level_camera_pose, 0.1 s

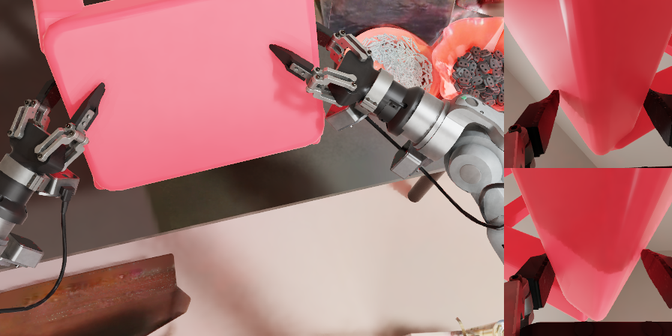R 42 692 421, -85 -21 49, -37 -43 -82, 72. L -208 694 358, 53 -21 82, -69 44 57, 67. Camera 1755, 0 94 33, 100 0 0
R510673355415479549463457418072 L448673340553479582431544557067

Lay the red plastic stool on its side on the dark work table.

R511680359415474546466461414031 L450680344555474579430539561027
